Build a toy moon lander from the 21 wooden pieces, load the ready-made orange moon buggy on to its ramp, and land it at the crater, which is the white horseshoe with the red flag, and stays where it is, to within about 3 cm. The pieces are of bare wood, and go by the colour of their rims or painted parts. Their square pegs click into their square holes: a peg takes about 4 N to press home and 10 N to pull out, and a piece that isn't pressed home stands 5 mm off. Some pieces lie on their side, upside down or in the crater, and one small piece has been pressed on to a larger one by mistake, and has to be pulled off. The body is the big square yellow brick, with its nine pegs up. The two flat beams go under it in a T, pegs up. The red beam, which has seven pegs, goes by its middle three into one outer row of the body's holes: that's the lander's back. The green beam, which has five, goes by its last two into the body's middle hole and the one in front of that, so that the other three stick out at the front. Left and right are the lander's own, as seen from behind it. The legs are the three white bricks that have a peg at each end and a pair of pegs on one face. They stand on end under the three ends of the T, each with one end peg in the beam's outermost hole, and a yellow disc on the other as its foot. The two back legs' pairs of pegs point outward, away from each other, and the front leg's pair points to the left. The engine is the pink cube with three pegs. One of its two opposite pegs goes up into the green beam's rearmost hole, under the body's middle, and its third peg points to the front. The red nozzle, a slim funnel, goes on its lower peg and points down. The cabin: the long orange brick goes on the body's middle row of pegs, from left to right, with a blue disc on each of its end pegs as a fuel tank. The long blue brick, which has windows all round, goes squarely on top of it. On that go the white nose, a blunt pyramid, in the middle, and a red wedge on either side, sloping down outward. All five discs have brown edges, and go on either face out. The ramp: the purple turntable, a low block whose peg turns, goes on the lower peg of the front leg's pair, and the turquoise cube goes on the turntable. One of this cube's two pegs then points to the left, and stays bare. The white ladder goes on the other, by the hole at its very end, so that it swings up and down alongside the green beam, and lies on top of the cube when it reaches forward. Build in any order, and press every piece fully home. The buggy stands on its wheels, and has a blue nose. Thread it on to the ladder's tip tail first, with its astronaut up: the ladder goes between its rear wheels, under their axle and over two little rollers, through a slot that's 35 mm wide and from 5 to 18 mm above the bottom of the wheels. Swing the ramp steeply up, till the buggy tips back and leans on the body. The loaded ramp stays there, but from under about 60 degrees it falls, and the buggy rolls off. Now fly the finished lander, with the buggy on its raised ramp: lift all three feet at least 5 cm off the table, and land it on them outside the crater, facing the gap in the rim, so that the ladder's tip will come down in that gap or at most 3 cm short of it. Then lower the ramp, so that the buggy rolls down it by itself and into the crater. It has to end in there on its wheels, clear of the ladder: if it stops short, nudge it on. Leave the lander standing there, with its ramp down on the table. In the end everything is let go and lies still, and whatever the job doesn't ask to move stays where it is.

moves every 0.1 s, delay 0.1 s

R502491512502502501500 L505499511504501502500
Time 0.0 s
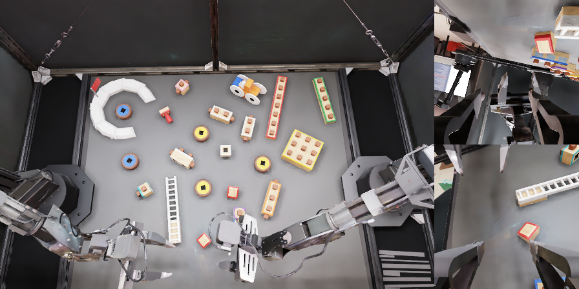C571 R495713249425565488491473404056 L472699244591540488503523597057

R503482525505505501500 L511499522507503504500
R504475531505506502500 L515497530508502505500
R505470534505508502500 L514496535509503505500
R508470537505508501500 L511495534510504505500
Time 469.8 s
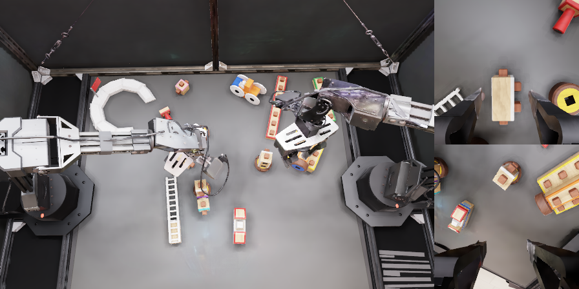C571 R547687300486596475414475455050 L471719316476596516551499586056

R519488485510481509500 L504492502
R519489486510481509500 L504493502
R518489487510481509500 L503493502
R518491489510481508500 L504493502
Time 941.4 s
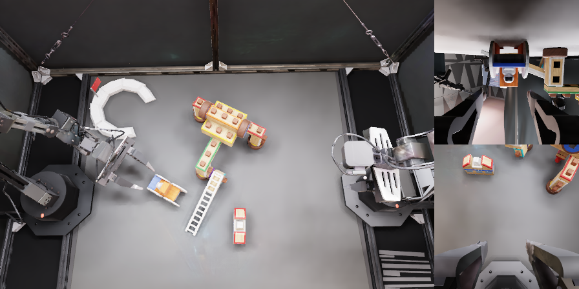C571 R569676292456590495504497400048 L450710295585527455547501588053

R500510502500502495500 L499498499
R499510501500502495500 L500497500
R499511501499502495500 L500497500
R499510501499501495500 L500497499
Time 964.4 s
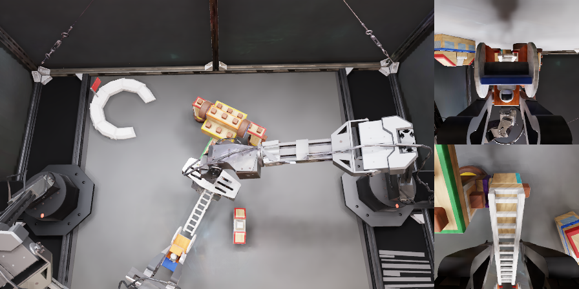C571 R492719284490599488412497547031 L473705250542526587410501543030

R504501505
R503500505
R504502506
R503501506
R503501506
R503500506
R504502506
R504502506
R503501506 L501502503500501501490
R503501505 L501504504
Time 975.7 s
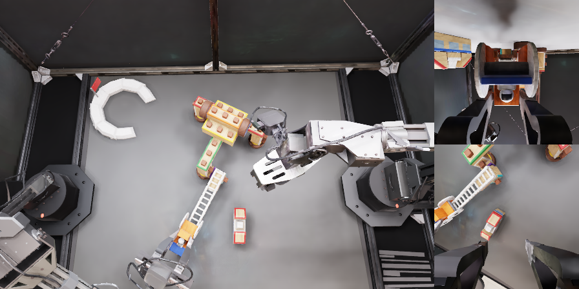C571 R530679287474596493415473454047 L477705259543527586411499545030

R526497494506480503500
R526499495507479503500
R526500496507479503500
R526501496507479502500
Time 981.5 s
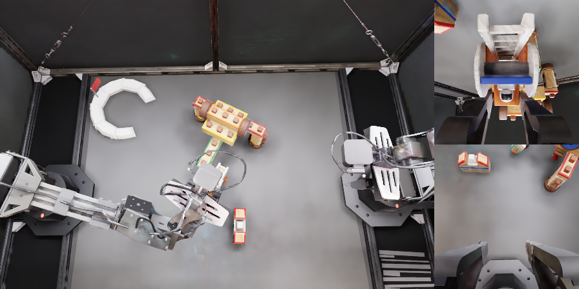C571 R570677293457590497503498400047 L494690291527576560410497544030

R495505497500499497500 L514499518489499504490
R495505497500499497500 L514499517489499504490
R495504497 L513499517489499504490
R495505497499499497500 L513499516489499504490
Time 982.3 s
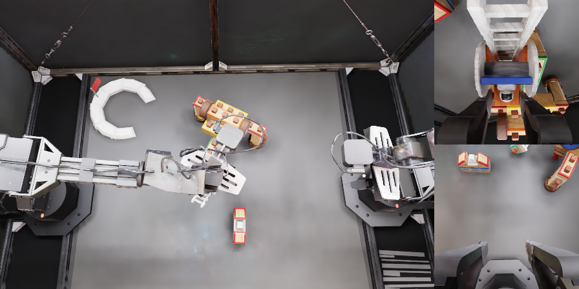C571 R570677293457590497503498400047 L500692302515591538411496545030

R495505498 L512499514489499503490
R495505497499499497500 L513499515489499503490
R496505497500499497500 L512499514489499503490
R495505498 L511500513489499503490
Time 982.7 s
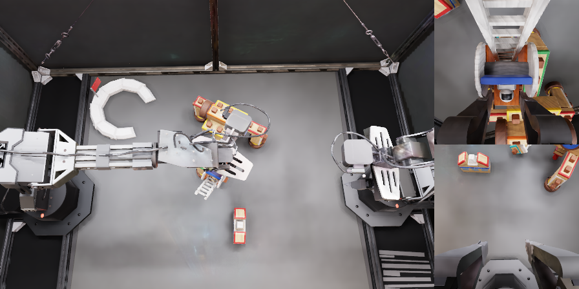C571 R570678293457590497503498400047 L502693307509596525411496545030

R495505497500499497500 L511499512489499503490
R495505497499499497500 L511499512490499502490
R495505497499498497500 L509500511491498502490
R495505497 L508498508493499501490
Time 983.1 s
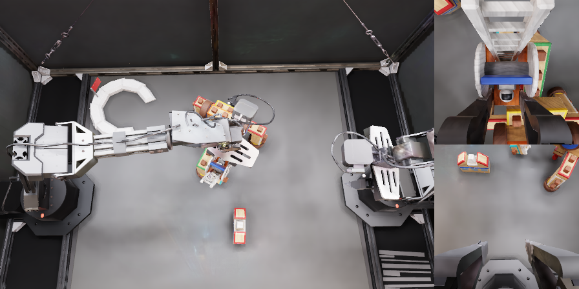C571 R570678293457590497503498400047 L504695311503599513411497545030

R495505496 L508499506494499501490
R495505498 L508499507494500501490
R495505498 L508498507495499500490
R495505497 L507497506495499500490
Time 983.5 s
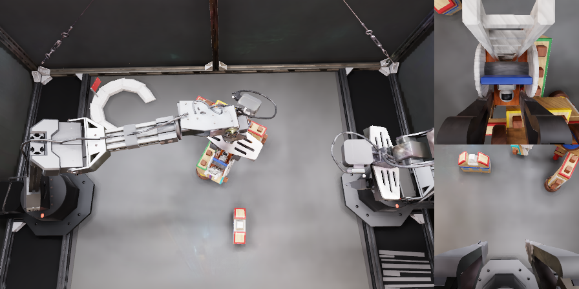C571 R570678293457590497503498400047 L505696313498600505411496545030

R495506497500500497500 L508497506495500500490
R496505497 L507497505496500499490
R495505497500499497500 L506496504
R495505497500498497500 L505495502
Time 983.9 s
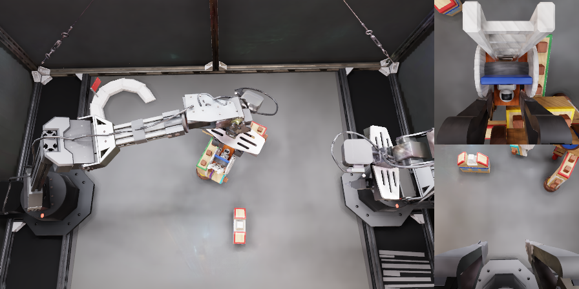C571 R570677293457590497502498400047 L506697314496600499411496545030

R495505497500498497500 L505494502
R495505497 L505494502
R495505497499499497500 L505495501
R495505496499499497500 L505495501
R495505497500499497500 L504494500
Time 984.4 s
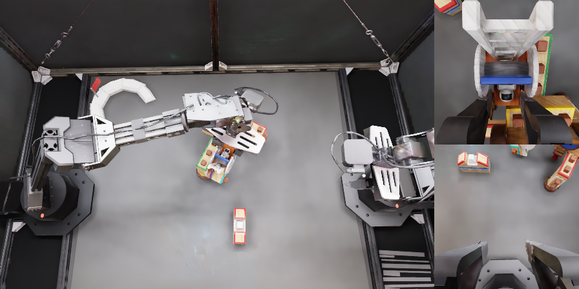C571 R570677293457590497503498400047 L506697314496600499411497545030

R496505498500499497500 L504494500
R496506497500499497500 L503496499
R495505497499499497500 L504496500
R495505497500499497500 L504496500
R495505497500499497500 L504496500
R496505497500499497500 L504495500
R496506497499499497500 L504496501
R495505497499499497500 L504495500
R495505497499499497500 L504496501
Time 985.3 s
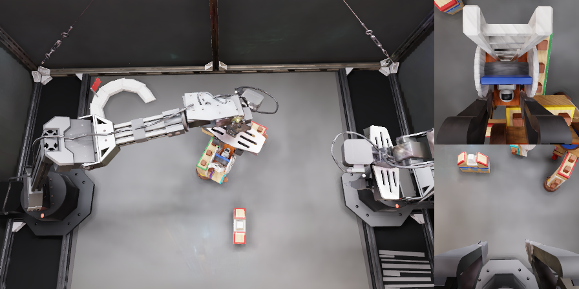C571 R570678293457590497503498400047 L506697315496600499411497545030

R495505497500499497500 L504496500
R495506498500499497500 L504495501
R495505497500498497500 L504495501
R495505497 L503496500
R495504497 L504495500
R495505497 L504496500
R495505497 L503495500
R488502496498505495508 L503495499500500498516
R479499495497510493508 L503496499500500498516
R472498492496514491505 L503495499500500498514
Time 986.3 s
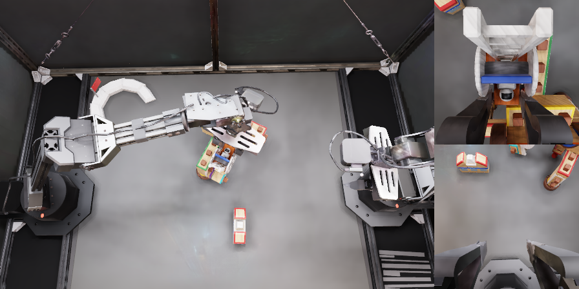C571 R569677293458591498498497400052 L506697315496600499411497545037

R469499490497516490500 L503497499
R468501489497517491500 L504495499
R468502488498517491500 L504496499
R466504488499518492500 L504486499
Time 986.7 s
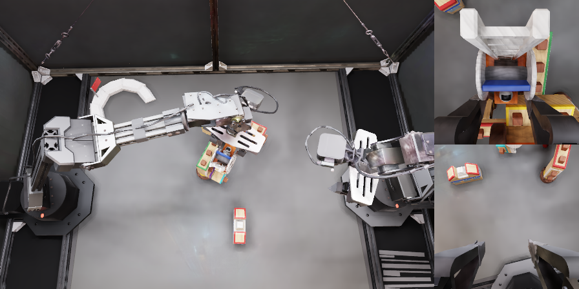C571 R561676291466594502475493403054 L506697315496600499411497545044

R465506486500518492500 L504478499
R466508485501517493500 L503467496500501498500
R467509485502517494500 L503460493500502498500
R475507487502511496500 L503467492500503498500
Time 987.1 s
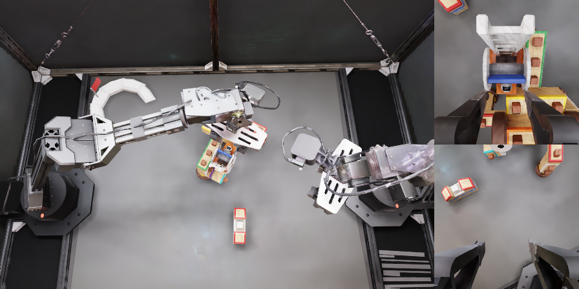C571 R552677287475596508452495413054 L506689315497600499411497545045

R477508488502510497500 L498467491500505497500
R476510487502511496500 L495464488500506495500
R475510486502512496500 L494458485501507494500
R473512484503513497500 L487453483502509493500
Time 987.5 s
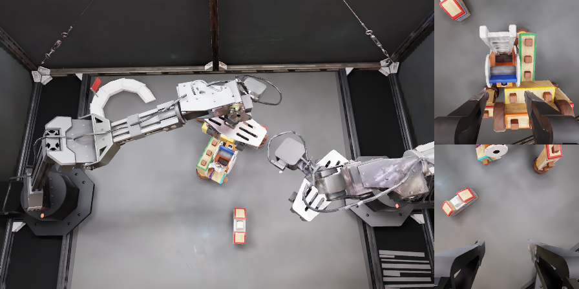C571 R546680283480597514438498422054 L504680314497600499413498549045

R472514482504514498500 L482455480502511493500
R476512484503511498500 L483464482502510494500
R478513484503510498500 L480470482502510495500
R477515483504512498500 L476472480502512495500
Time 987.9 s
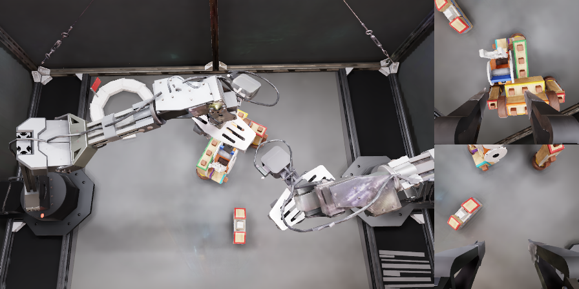C571 R539683279485597519425502434054 L499668309502600501419501558045

R477515483504512499500 L476471480502512494500
R478517481505511499500 L474473481502512493500
R477519481506512500500 L470477481502512494500
R479518481505511500500 L471480481502512495500
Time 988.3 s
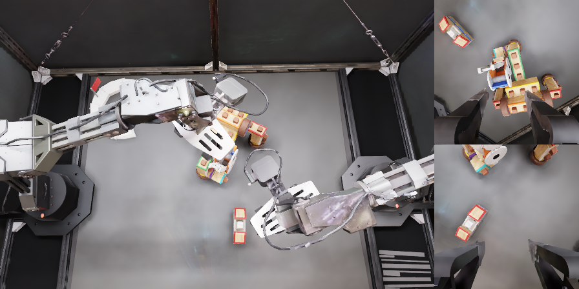C571 R533686275489596525416504446054 L491660305507600503426503567045

R480519482506511501500 L470483482502513494500
R479521480506512501500 L467487481502514495500
R481520480506510501500 L469487484503512494500
R482522481506511501500 L467491484503512495500
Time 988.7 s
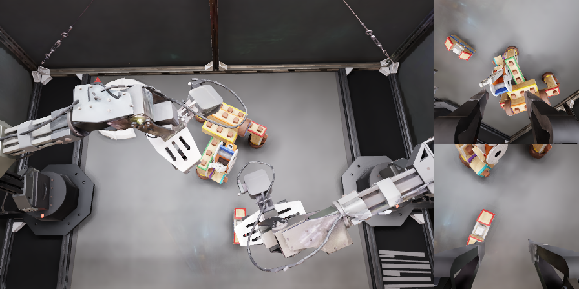C571 R527692270492595532408506462054 L480654299513599504437505578045

R481523480506512502500 L465494485503513495500
R483523480506510502500 L467495486502513495500
R485524479507510503500 L466499486502513495500
R485526480507511504500 L464503486503513495500
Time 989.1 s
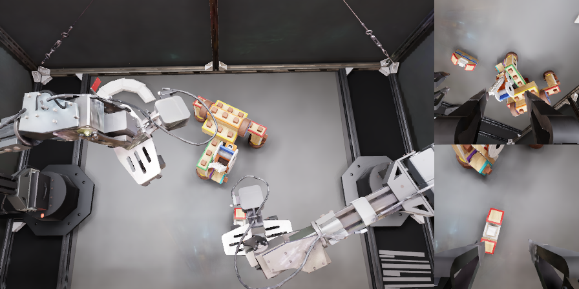C571 R521700265496592539402505479054 L466650294521598505451506587045

R487524481507509503500 L467505487502513495500
R488525481507509504500 L468508488503513495500
R488528482507510504500 L466512489503513496500
R489527483507509504500 L469512490503513496500
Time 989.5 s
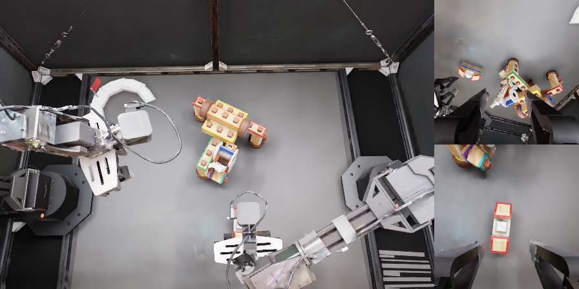C571 R516708260498589546400501494054 L453651291528596505465505594045

R494531495505505502500 L469516491503513496500
R499536505504502501500 L469520492503513496500
R500536511503502500500 L472521492503512497500
R502526508503501499500 L475524493503512497500
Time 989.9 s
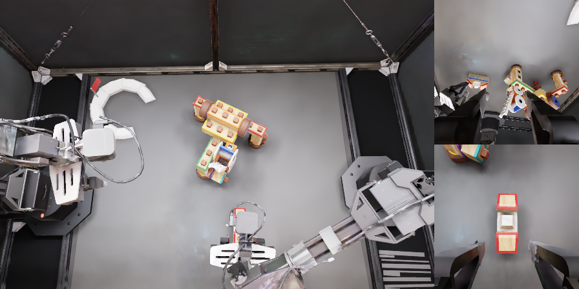C571 R514717259498587550400497501054 L440655288534594505480502598045

R502515505 L476527494503512497500
R502508500 L480526494503511497500
R502506499 L488519496502507498500
R501506498 L495519496501505500500
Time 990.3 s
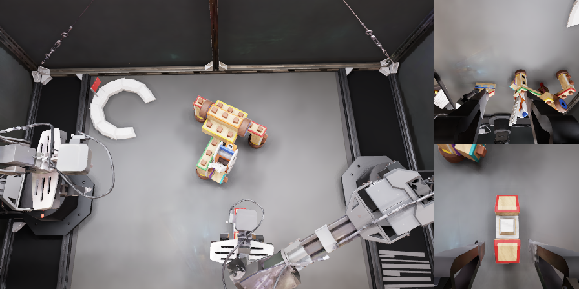C571 R514721261499586551400497502054 L431661286540592504492499600045

R501505499 L499521497500503501500
R502506499 L501519497
R501505499 L502517497500502501500
R501505499 L503515497
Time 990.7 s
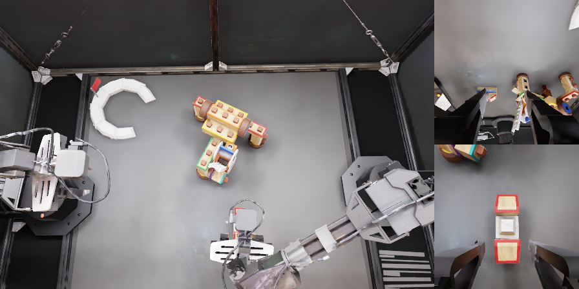C571 R514721261499586551400497502054 L429667286541591504495498600045

R502506499 L502514497
R501505499 L503513497
R501503499 L502513497501502501500
R501502499 L502513498
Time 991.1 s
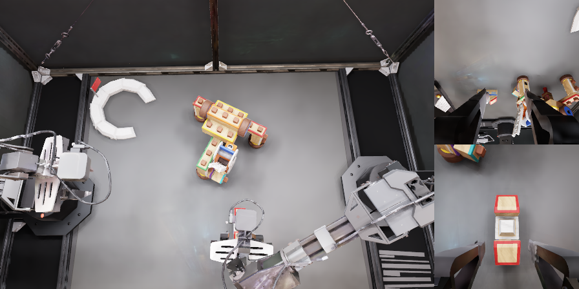C571 R514722261499586551400498502054 L428670286541591504495498600045

R501502498 L503510497
R500501498 L503507497
L504504497
R501502499 L504504497
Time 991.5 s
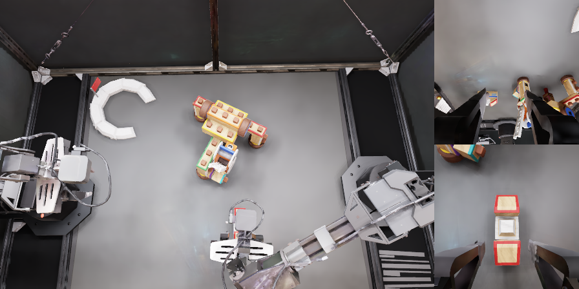C571 R514722261499586551400498502054 L428672286541591504496497600045

L504505497
R501501498 L504504498
R500501498 L504504498
R501501498 L504504497
L504504497
L504504497
R501501498 L504504497
R501501498 L504504497
R501501498 L504504497
R501507502 L504504497
R501513505 L504504497
R502512505 L504505497
R501511507 L504504497
R501511507 L504504497
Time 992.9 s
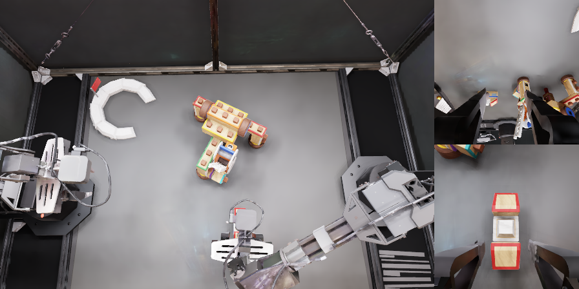C571 R515725262499586552400498501054 L428672286541591504496497600045

R500510510 L504504497
R500508507 L504505497
R500506507 L504504497
R501507507 L504504497
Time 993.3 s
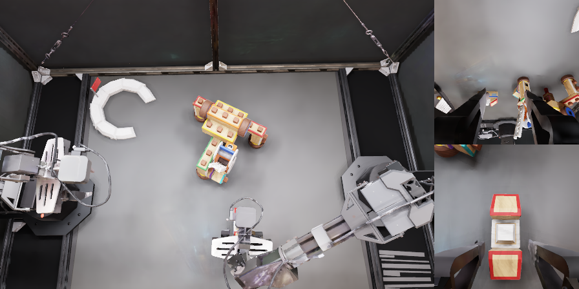C571 R515728264498586552400498501054 L428672286541591504496497600045

R501508507 L504504497
R500508507 L504505498
R500507508 L504504497
R500504506 L504504497
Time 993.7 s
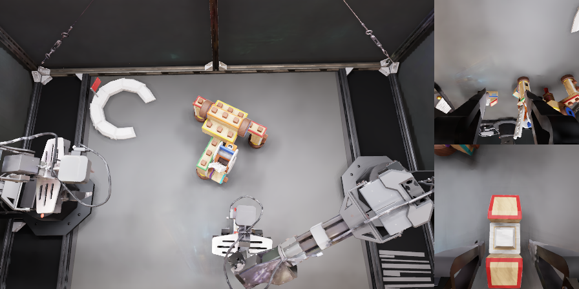C571 R515730265498586552400498501054 L428672286541591504496497600045

R501503504 L504504497
R500501504 L504504497
R499501504 L504504497
R500501502 L504504497
R500502503 L504504497
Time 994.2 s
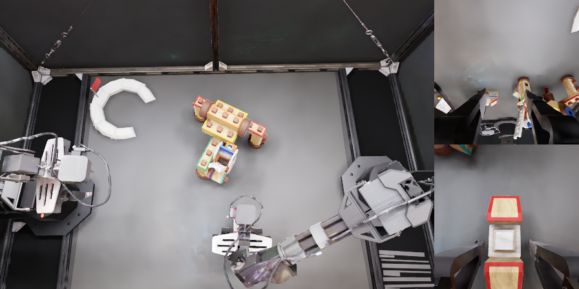C571 R515731265498586552400498501054 L428672286541591504496497600045

R500501503 L503504498
R499500503 L503504498
R500501502 L503504498
R500500502 L503504498
R499500502 L503504498
L503505499
R500500502 L503505498
R500500502 L502504498
L502504498
L502505498
L503504499
L502505498
L503504498
L502504498
L503504498
L503504498
L502504498
L503504498
L502504498
R500500499499500501460 L502504498
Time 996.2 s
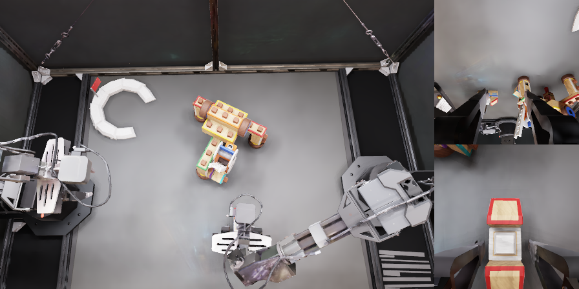C571 R515731266499586552400498502054 L428672286542591504496497600045

R500500500499500501460 L502505498
R500500500499500500460 L502504499
R501499500500500500470 L502504498
R500499501500500500470 L503505499
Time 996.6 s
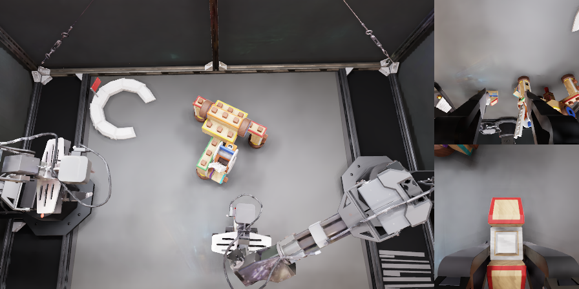C571 R515731266499586551400498501031 L428672286542591504496497600045

R500499500500500500470 L502505498
L502504499
L503504499
L502504499
L502504498
L502505498
L503504498
L502504499
L503505499
L503504498
L502505498
L502504498
L502504498
L503504498
L502505498
L502504499
L502504499
L502505498
L503504498
L502504498
L502505498
R496485499498500502490 L503505499
R491470498496499504490 L502504499
R483456499493496507490 L502504499
R475449502490494509490 L503504498
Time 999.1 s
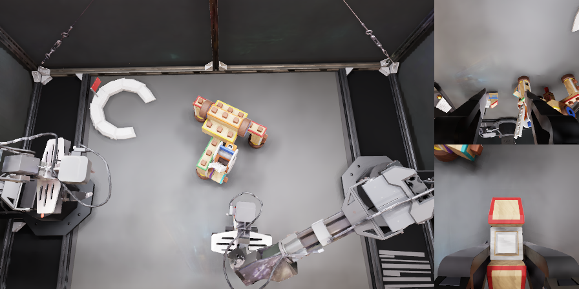C571 R515728266498586551400497501031 L428672286542591504496497600045

R473446507490492510490 L503504499
R472443510490492511490 L503504499
R475441511491491512490 L502504499
R477440512492491513490 L503504498
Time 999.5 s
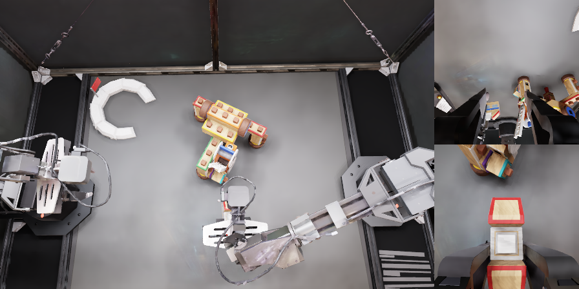C571 R506709268485591539401487492031 L428672286542591504496497600045

R480439515493490514490 L503504498
R481437514494490514490 L502505499
R484436516495490515490 L503505498
R487437516496491515490 L503505498
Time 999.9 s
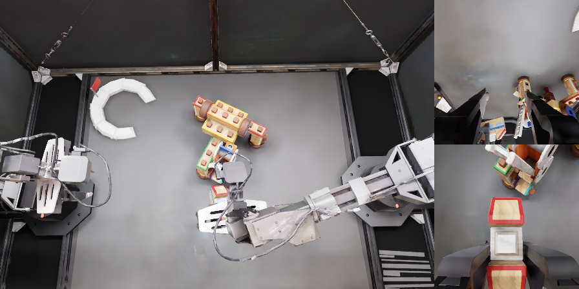C571 R499690274469590529405474481031 L428672286542591504496497600045

R490436519498491515490 L502504499
R492436517499491515490 L502504499
R495436519500491515490 L502504499
R497436519501491516490 L502505498
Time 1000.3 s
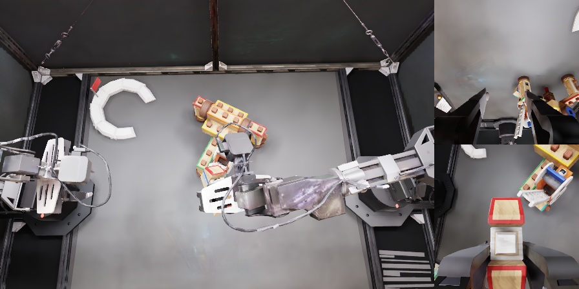C571 R496669280453585523413460472031 L428672286542591504496497600045

R501437519502491516490 L502504499
R503437518503491516490 L502505499
R505439519504492515490 L502505499
R506442520505493515490 L503504498
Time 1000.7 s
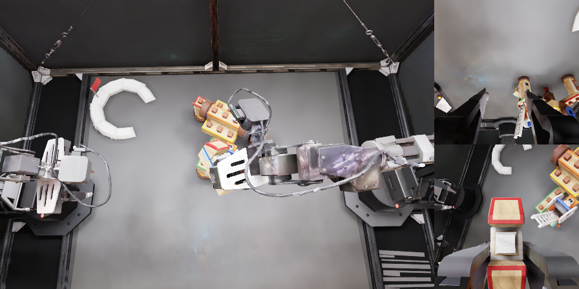C571 R497649288438576520424447462031 L428672286542591504496497600045

R506453519506492512490 L502504498
R506462520508492510490 L503505498
R500486522509492503490 L503504498
R494507522510491498490 L503503499
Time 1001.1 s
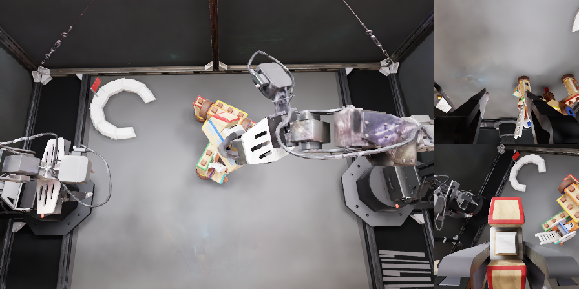C571 R500635296428567520434443451031 L428672286542591504496497600045

R490525524510491493490 L503503498
R489534525510491491490 L502504498
R490529519507493492490 L503504498
R491530517506493492490 L503504499
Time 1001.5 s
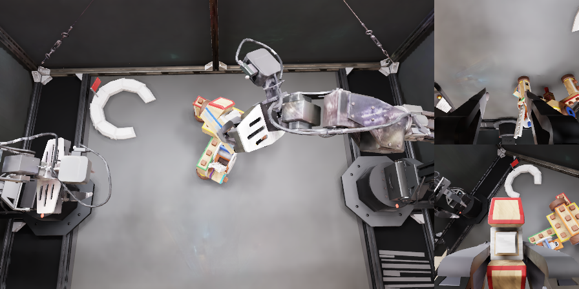C571 R500639305430568521436453439031 L428672285542591504496497600045

R492534519507492491490 L502505499
R492534520506492492490 L503505499
R493534522506492492490 L503504498
R494536522505491491490 L502504498
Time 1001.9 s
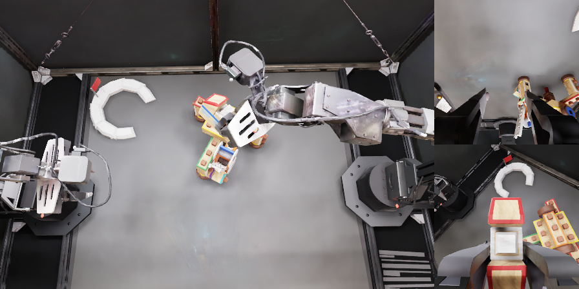C571 R499650313436573522438467428031 L428672285542591504496497600045

R496535521505492491490 L503504498
R497536522504492492490 L502505498
R499537523505491491490 L502504498
R499536523504492492490 L502505499
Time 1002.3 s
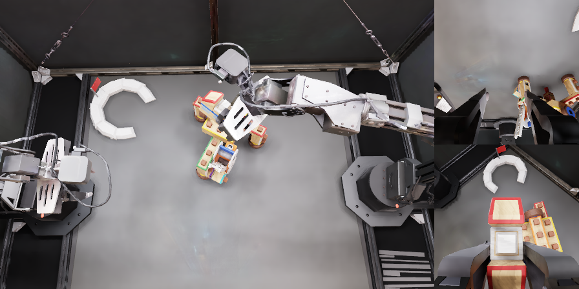C571 R500660322442578522443480420031 L428672285542591504496497600045

R500536522504492492490 L502504499
R501535522503492493490 L503504498
R502533519502493493490 L502504498
R500525514501495495490 L502505499
